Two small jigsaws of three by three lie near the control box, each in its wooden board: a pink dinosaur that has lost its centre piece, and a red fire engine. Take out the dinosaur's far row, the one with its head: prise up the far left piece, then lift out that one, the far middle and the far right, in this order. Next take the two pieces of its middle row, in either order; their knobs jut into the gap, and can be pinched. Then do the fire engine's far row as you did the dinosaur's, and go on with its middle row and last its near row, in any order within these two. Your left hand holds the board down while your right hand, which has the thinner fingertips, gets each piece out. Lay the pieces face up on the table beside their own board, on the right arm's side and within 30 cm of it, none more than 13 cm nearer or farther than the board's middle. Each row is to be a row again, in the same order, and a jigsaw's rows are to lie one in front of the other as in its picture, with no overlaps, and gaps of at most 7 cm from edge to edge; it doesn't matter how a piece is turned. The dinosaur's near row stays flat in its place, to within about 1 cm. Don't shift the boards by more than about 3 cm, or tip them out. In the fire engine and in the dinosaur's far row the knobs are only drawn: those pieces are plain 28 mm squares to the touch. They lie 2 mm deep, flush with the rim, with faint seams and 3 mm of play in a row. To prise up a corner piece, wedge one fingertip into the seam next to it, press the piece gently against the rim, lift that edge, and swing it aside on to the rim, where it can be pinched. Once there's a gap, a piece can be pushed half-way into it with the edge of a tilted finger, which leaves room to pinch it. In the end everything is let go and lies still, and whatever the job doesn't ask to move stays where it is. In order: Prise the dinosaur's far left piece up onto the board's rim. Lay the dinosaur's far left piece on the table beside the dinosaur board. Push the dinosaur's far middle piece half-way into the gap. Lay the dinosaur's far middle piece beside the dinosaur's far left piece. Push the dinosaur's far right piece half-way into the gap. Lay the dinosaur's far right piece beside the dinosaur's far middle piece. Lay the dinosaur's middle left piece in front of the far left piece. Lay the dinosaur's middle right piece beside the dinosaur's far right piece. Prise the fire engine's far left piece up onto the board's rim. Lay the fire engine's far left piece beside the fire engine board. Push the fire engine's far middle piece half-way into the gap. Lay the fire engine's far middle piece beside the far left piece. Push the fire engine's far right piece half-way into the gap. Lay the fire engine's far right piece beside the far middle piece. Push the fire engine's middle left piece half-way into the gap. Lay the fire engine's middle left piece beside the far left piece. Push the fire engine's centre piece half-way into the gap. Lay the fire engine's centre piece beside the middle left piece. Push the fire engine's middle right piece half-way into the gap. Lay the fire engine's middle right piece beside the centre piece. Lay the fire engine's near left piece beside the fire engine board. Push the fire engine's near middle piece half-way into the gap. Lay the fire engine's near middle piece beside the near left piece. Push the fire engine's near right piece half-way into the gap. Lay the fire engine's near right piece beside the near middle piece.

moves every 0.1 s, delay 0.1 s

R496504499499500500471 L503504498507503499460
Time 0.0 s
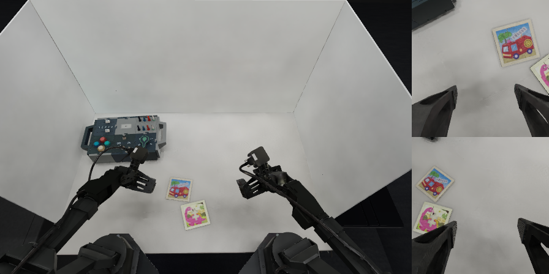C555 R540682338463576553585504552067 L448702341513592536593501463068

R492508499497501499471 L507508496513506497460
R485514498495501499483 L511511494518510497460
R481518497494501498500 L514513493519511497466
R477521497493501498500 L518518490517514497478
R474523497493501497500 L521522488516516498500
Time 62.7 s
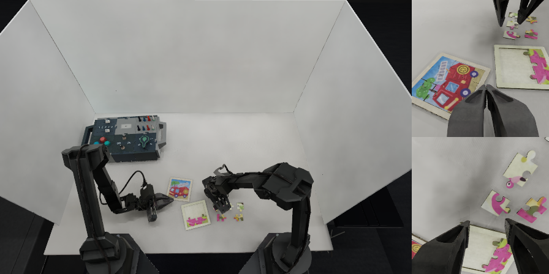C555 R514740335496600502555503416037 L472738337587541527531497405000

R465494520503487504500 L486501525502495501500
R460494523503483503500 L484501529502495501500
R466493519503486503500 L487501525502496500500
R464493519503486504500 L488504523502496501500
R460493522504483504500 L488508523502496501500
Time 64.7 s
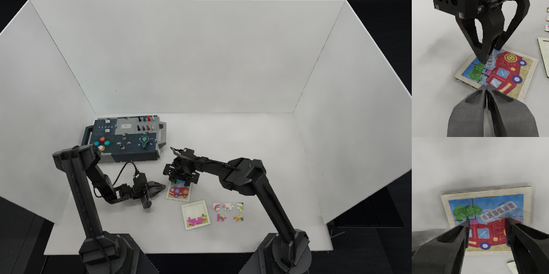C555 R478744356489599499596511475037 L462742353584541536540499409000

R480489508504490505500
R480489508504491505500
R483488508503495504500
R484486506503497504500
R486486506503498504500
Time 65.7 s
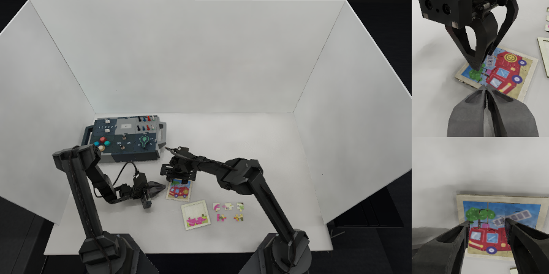C555 R474744358486599499598514488037 L462742353584541536540499409000

R495491503
R497493502
R498494501
R498494502
R499497501
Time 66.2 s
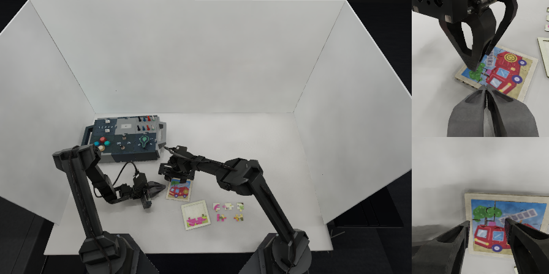C555 R472743358485599500598515489037 L462742353584541536540499409000

hold
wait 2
R499500502500500500507 L504503500
R498501503500500500507 L509507499
R498503503 L511507498
R500506503 L511505498
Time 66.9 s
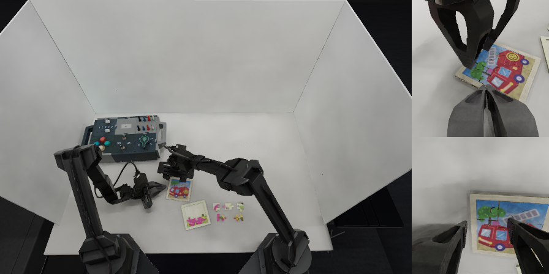C555 R471741359484599501598516489044 L463743353583541537542498409000

R501509502 L506506498
R502511502 L503507499
R503515500 L503508499
R505519499 L502509500
R505519498 L502507499
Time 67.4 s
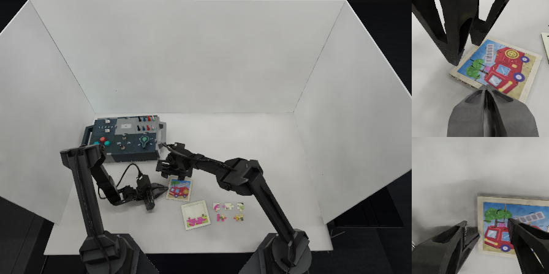C555 R469740361483598502598518489044 L465746353583541537541498409000

R505517499 L502508498
R505516499 L502511498
R505515498 L501513498
R505515498 L501515498
R506516498 L500518497499500503500
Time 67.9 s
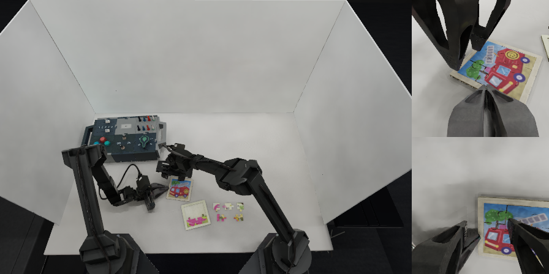C555 R469741361483598502598517489044 L465746353584538538541499409000

R505512499 L500519497498500504500
R504510499 L500518498498500504500
R504509499 L500518498497500505500
R504509499 L500518497497500505500
R502506499 L500518497497500505500
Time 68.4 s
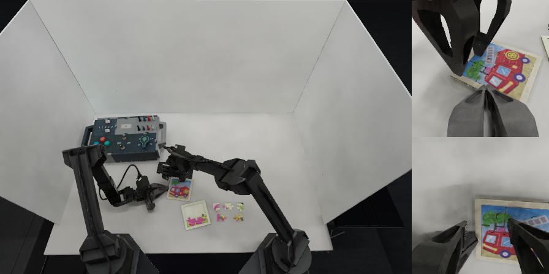C555 R470744360484599502598516489044 L465746353585536538541500409000

R502504499 L500518497497500505500
L500518497497500505500
L500518497497500505500
L500518497497499505500
L500518497497499505500
L500518497496500505500
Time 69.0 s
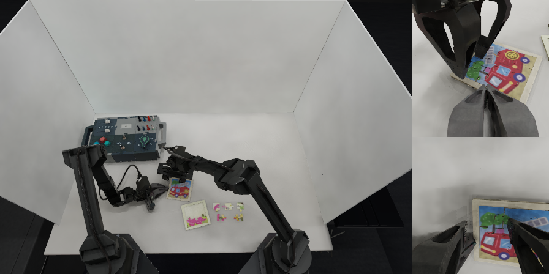C555 R470745360484599501598516489044 L465746353585536538541501409000

L500518497496500505500
L500518497496499505500
L500518497496499505500
R501501500500500500492 L500518497496500505500
R500500500500500500492 L500518497496500505500
R501501500500500500495 L500518497496499505500
L500518497496499505500
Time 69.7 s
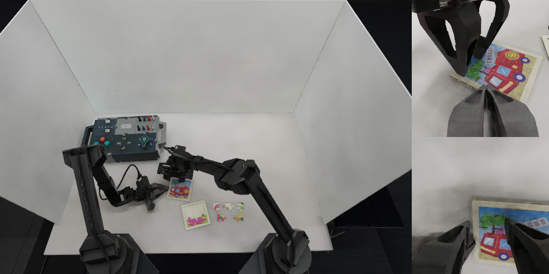C555 R470745360484599501598516489037 L465746353585536538541501409000

L500518497496500505500
L500518497496500505500
R500503499 L500518497496499505500
R500505499 L500518497496499505500
R500506499 L500518497496500505500
R500506499 L500518497496500505500
R500506499 L500518497496499505500
R500506500 L500518497496499505500
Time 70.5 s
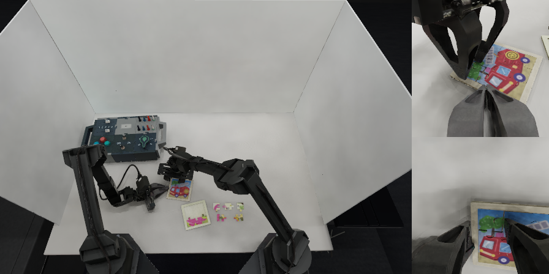C555 R470746360484599501598516489036 L465746353585536538541501409000

R500504500 L500518497496500505500
R500504500 L500518497496500505500
R500504500 L500518497496499505500
R500504500 L500518497496499505500
R500504500 L500518497496500505500
R500504500 L500518497496500505500
R500504500 L500518497496499505500
R500504500 L500518497496499505500
R500504500500500500507 L500518497496500505500
R500504500500500500507 L500518497496500505500
R501504499 L500518497496499505500
R502504499 L500518497496499505500
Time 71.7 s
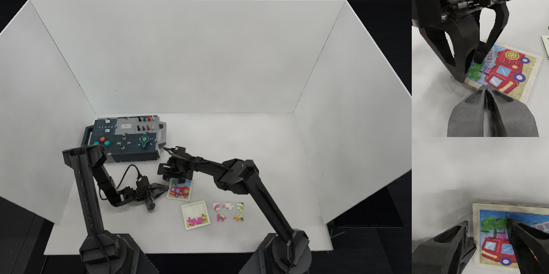C555 R470747360483599502598517489042 L465746353585536538541501409000

R503504499 L500518497496500505500
R503504499 L500518497496500505500
R503497500 L500518496496500505500
R502489501 L500518496496500505500
R505489500 L500518496496500505500
R505488501500501500500 L500518496496500505500
R502491502 L500518496496500505500
R499494503 L500518496496500505500
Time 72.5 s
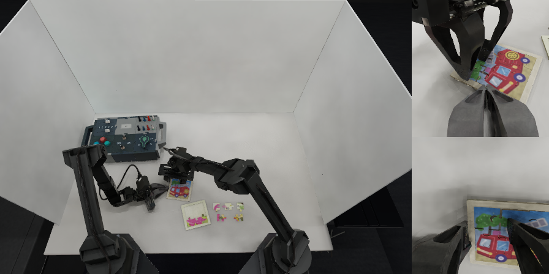C555 R471747359485599500598515489043 L465746353585536538541501409000

R497495503 L500518496496500505500
R497495503 L500518496496500505500
R498495502 L500518496496500505500
R498495502 L500518496496500505500
R498495503 L500518496496500505500
R498495503 L500518496496500505500
R499495502 L500518496496500505500
R499496502 L500518496496500505500
R498495502 L500518496496500505500
R499496502 L500518496496500505500
R499496502 L500518496496500505500
R499496502 L500518496496500505500
R499497501 L500518496496500505500
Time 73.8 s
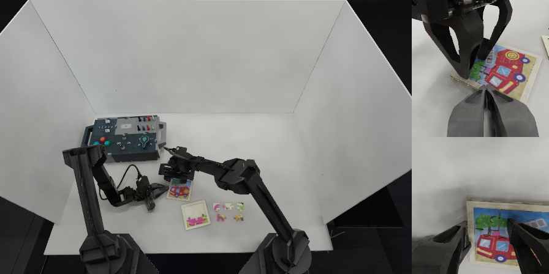C555 R471746360484599500598515488043 L465746353585536539541501409000

L500518496496500505500
L500518497496500505500
L500518497496500505500
L500518497496500505500
L500514497496500505500
L500511497496500505500
L500511497496500505500
L500512496497499505500
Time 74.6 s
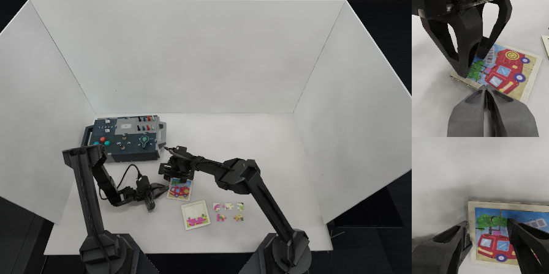C555 R471746360484599501598516488043 L465746353585536538541500409000

L500512496497499504500
L499512496497500504500
L500512496497500504500
L500512496497500504500
L500512496497500504500
L500512496497500504500
R500500499500500499486 L500512496497500504500
R500500499500500499486 L500512496497500504500
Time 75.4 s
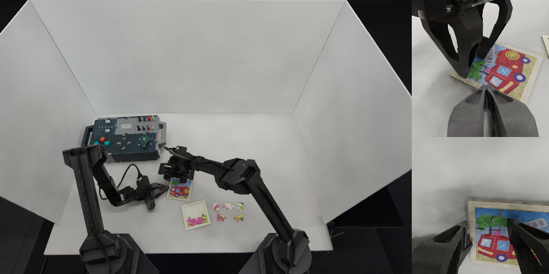C555 R471746360484599501598516488040 L465746353585537538541500409000

R499500500500500500492 L500512496497500504500
L500512496497500504500
L500512496497500504500
L500512496497500504500
L500512496497500504500
R499500501 L500512496497500504500
R499502501 L500512496497500504500
R499503501 L500512496497500504500
R500506500 L500512496497500504500
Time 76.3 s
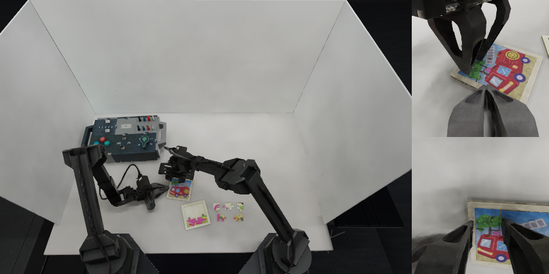C555 R471746360484599501598516488029 L465746353585537538541500409000

R500508500 L500512496497500504500
R501508499 L500512496497500504500
R502509498 L500512496497500504500
R503509497 L500512496497500504500
R503509497 L500512496497500504500
R503509497 L500512496497500504500
R503509497 L500512496497500504500
R503508497 L500512496497500504500
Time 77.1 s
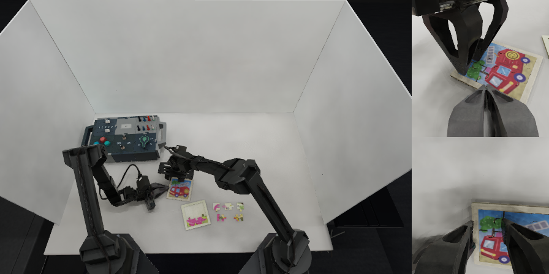C555 R471746361483599502598517488029 L465746353585537538541500409000

R502506498 L500512496497500504500
R502504499 L500512496497500504500
R501503499 L500512496497500504500
L500512496497500504500
L500512496497500504500
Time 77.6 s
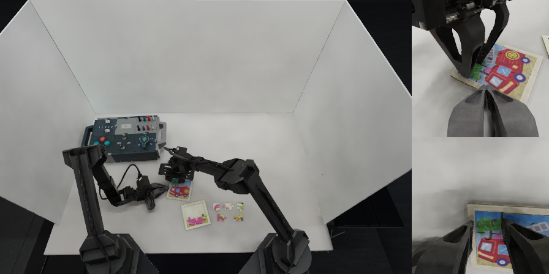C555 R471747360484599501598516487029 L465746353585537538541500409000

L500512496497500504500
R495501501 L500512496497500504500
R490501501 L500512496497500504500
R490499502 L500512496497500504500
R490496502 L500512496497500504500
R490493501 L500512496497500504500
R490491501 L500512496497500504500
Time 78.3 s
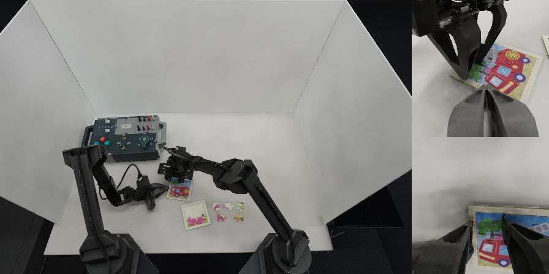C555 R471748361486599499598514487030 L465746353585537538541500409000

R491489502502500502494 L500512496497500504500
R490487502502500502494 L500512496497500504500
R490486502502500502490 L500512496497500504500
R489484502503500503492 L500512496497500504500
R488482502503500504495 L500512496497500504500
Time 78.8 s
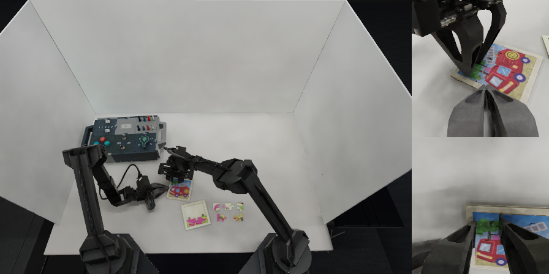C555 R471748361488599499599512487023 L465746353585537538541500409000

R486480502503500504500 L500512496497500504500
R486478502503500504500 L500512495497500504500
R485476501503500504500 L500512495497500504500
R484474502503500505500 L500512495497500504500
R483473502503500505500 L500512495497500504500
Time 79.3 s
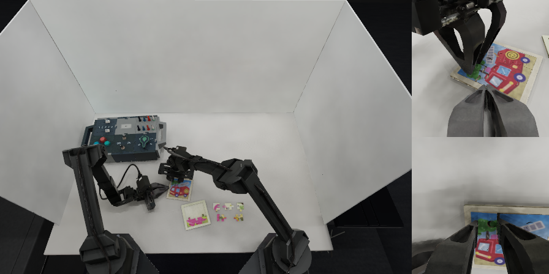C555 R472747361489599499599511487019 L465746354585537538541500409000

R483474502503499505500 L500512495497500504500
R483476502503499505500 L500512495497500504500
R484477502503499505500 L500512495497500504500
R484478502503500505500 L500512495497500504500
R484478502504500505500 L500512495497500504500
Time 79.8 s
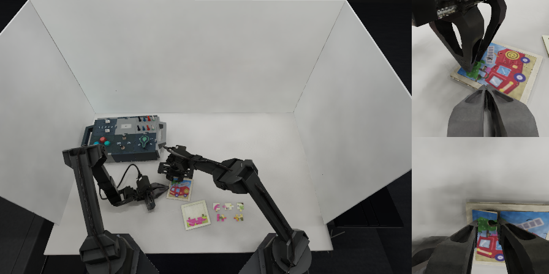C555 R472746361489599498599511487019 L465746354585537538541500409000

R484478502504500505500 L500512495497500504500
R486483501503499504500 L500512495497500504500
R489488500502499503500 L500512495497500504500
R498495501 L500512495497500504500
R503498504 L500512495497500504500
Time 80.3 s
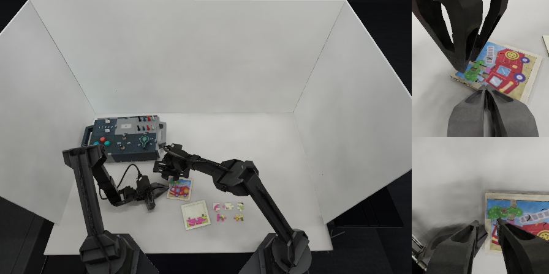C555 R466741360484599501598516489018 L465746354585537539541500409000

R503499504 L500512495497500504500
R503500503 L500512495497500504500
R504500502 L500512495497500504500
R503500502 L500512495497500504500
R502500501 L500512495497500504500
L500512495497500504500
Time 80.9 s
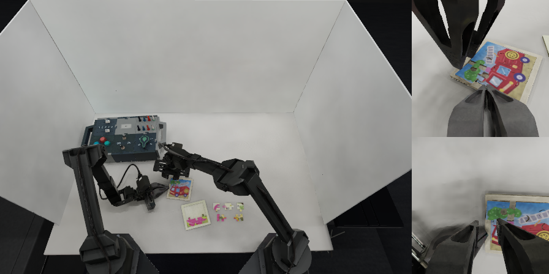C555 R467740361484599501598516488018 L465746354585537539541500409000

L500512495497500504500
L500512495497500504500
R502505499500502499526 L500512495497500504500
R504509499500504498526 L500512495497500504500
R505512498499504497515 L500512495497500504500
R505514497499503497500 L500512495497500504500
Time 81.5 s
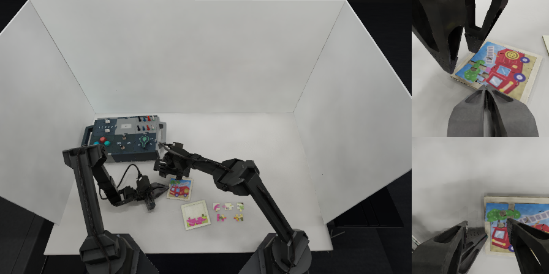C555 R467740362485599502598516485043 L465746354585537539541500409000

R505515496498503497500 L500512495497500504500
R504518496498502495500 L500512495497500504500
R503521495497501493500 L500512495497500504500
R501520496498500493500 L500512495497500504500
R500516496498499495500 L500512495497500504500
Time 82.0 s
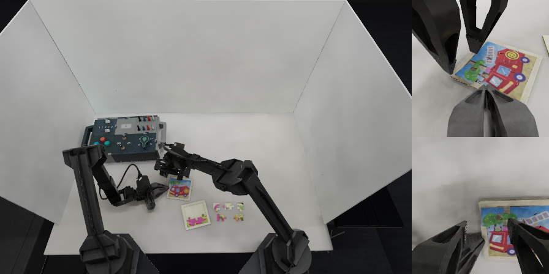C555 R468742362489599502598511481044 L465746354585537539541500409000

R500514494498499497500 L500512495497500504500
R500513494 L500512495497500504500
R499512494 L500512495497500504500
R499512494 L500512495497500504500
R500512494 L500512495497500504500
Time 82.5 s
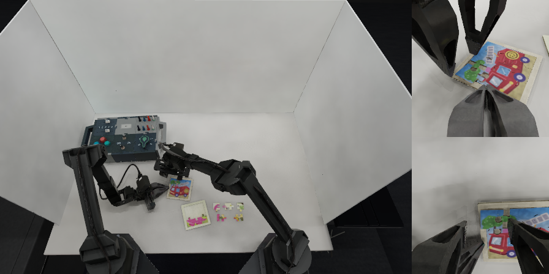C555 R468743362491600502598509481044 L465746354585537539541500409000

R500510495 L500512495497500504500
R500505498 L500512495497500504500
R499503499 L500512495497500504500
L500512495497500504500
L500512495497500504500
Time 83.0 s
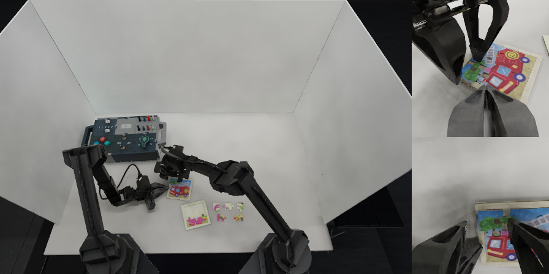C555 R468746361493600500598507482044 L465746354585537539541500409000

L500512495497500504500
L500512495497500504500
R499502500 L500512496497500504500
R499505500 L500512495497500504500
R499507500 L500512495497500504500
R499507500 L500512495497500504500
R500505500 L500512495497500504500
R500502500 L500512495497500504500
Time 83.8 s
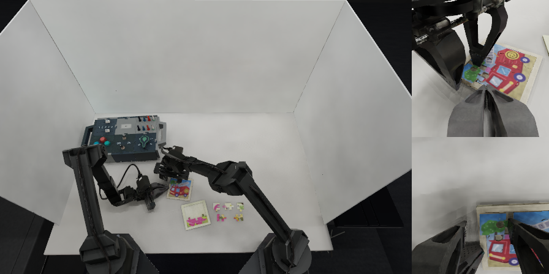C555 R468748361493600500598507482044 L465746354585537539541500409000

R501503500 L500512495497500504500
R501503500 L500512495497500504500
R501503500 L500512495497500504500
R501502500 L500512495497500504500
R501502499 L500512495497500504500
R501502499 L500512495497500504500
R501502499500499500476 L500512495497500504500
R501502499500499500476 L500512495497500504500
R501502499500500500486 L500512495497500504500
R502502499500500500494 L500512495497500504500
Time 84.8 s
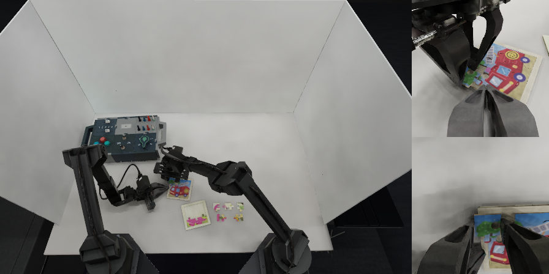C555 R468748362492600501598508482027 L465746354585537539541500409000

R501501499500500500494 L500512495497500504500
R502501499499500499494 L500512495497500504500
R503494501500500499504 L500512495497500504500
R505488502 L500512496497500504500
R510485504499499499500 L500512495497500504500
R514481507500498500500 L500512495497500504500
R525481513501496500500 L500512495497500504500
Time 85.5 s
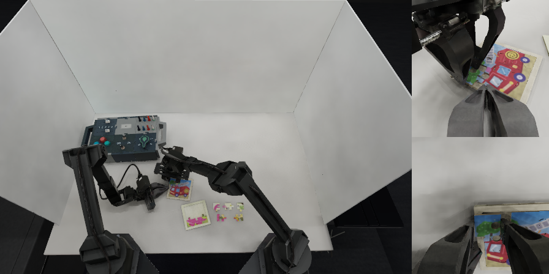C555 R468748361494600500598506483027 L465746354585537539541500409000

R534482518501495499500 L500512495497500504500
R540485521501495499500 L500512495497500504500
R541486520501494499500 L500512495497500504500
R532486516501495499500 L500512496497500504500
R531488515502495499500 L500512496497500504500
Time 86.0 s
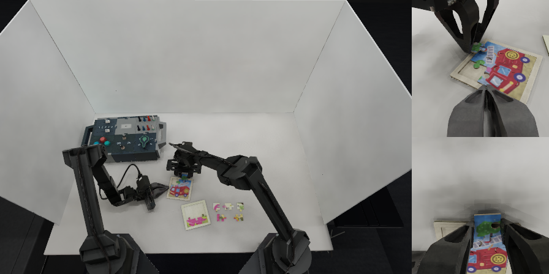C555 R482747366497600498600503491027 L465746354585537539541501409000

R531491514502495499500 L500512495497500504500
R529490514501496500500 L500512495497500504500
R521489512 L500512496497500504500
R517492510501498500500 L500512495497500504500
R514493509502497500500 L500512495497500504500
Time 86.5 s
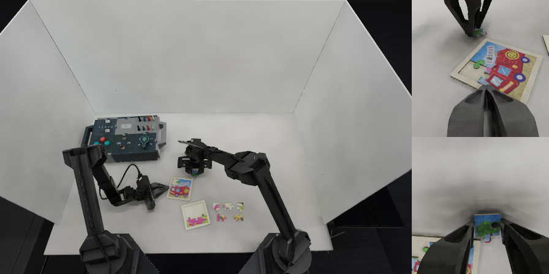C555 R495747371500600498600500498027 L465746354585537539541501409000

R514494508502498500500 L500512496497500504500
R513494508502499500500 L500512496497500504500
R510492507 L500512495497500504500
R506494506 L500512495497500504500
R505497505 L500512496497500504500
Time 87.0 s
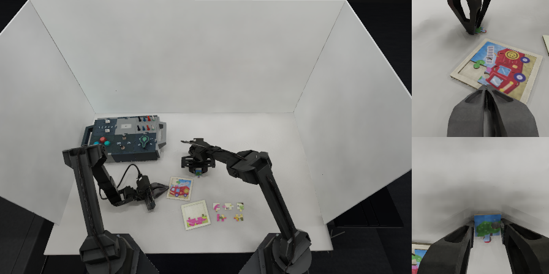C555 R498749373500600499600500501027 L465746354585537539541501409000

R505498504 L500512495497500504500
R505500503 L500512495497500504500
R505503503 L500512495497500504500
R506504502 L500512495497500504500
R506504502 L500512495497500504500
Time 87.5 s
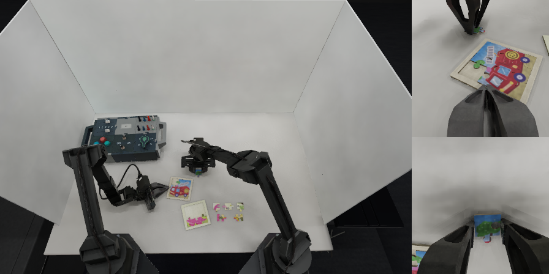C555 R498749373500600500600500501027 L465746354585537539541501409000

R506504501 L500512495497500504500
R507504501 L500512495497500504500
R507504501 L500512495497500504500
R506504500 L500512495497500504500
R506504500 L500512495497500504500
R507504501 L500512495497500504500
R507504501 L500512495497500504500
R506504500 L500512495497500504500
R506503500499500500514 L500512495497500504500
R507501501499500500512 L500512495497500504500
R508494501499500499507 L500512495497500504500
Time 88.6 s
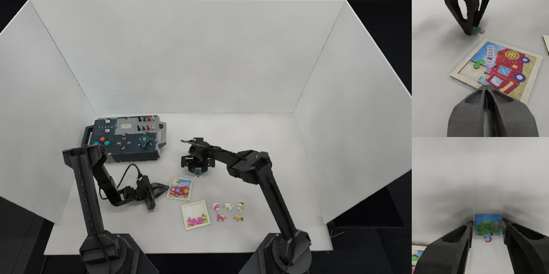C555 R497749373499600500600501502034 L465746354585537539541501409000

R509487500 L500512495497500504500
R495485493499502499500 L500512495497500504500
R479483487500505500500 L500512495497500504500
R467481482501505501500 L500512495497500504500
R471481488502502502500 L500512495497500504500
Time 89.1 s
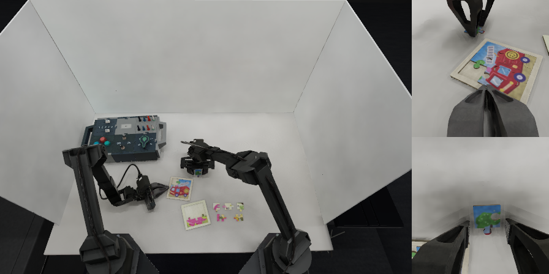C555 R496748370502600497600498497038 L465746354585537539541501409000

R470485490503503502500 L500512495497500504500
R469488490502506502500 L500512495497500504500
R467491488502505502500 L500512495497500504500
R470498485501503501472 L500512495497500504500
R476504487500503500472 L500512495497500504500
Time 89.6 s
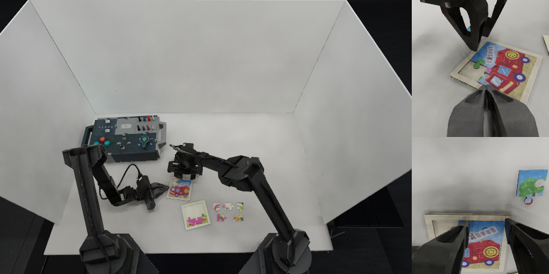C555 R483746362500600499600500491032 L465746354585537539541501409000

R486506495500502500484 L500512495497500504500
R493506500 L500512495497500504500
R494502503 L500512495497500504500
R491501502 L500512495497500504500
R488501501 L500512495497500504500
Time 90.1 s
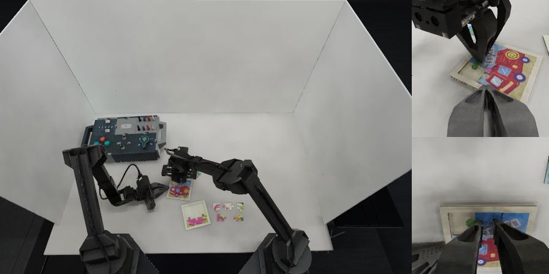C555 R478748360500600499599500489009 L465746354585537539541501409000

R485501499 L500512495497500504500
R486501498 L500512495497500504500
R489500497 L500512495497500504500
R493494497 L500512495497500504500
R495489496 L500512495497500504500
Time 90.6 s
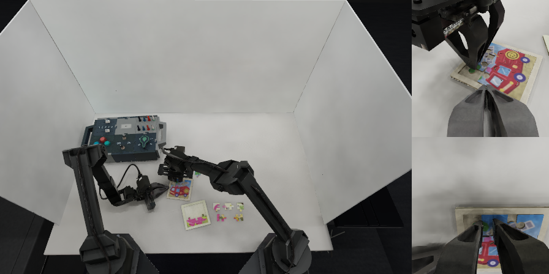C555 R474748361500600499599500489009 L465746354585537539541501409000

R496488497 L500512495497500504500
R496487500 L500512495497500504500
R498489503501500501536 L500512495497500504500
R500490506502501502536 L500512495497500504500
R500494507502501502523 L500512495497500504500
